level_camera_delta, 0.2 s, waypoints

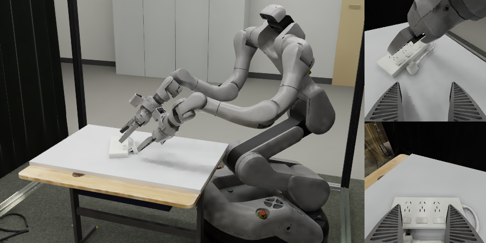R -287 755 1871, -71 70 -7, -10 0 100, 109. L -147 779 1806, -46 71 54, 76 0 65, 119. Camera 826, 0 34 94, 100 0 0

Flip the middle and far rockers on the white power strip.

R470500500500499501501 L500499500500500500499
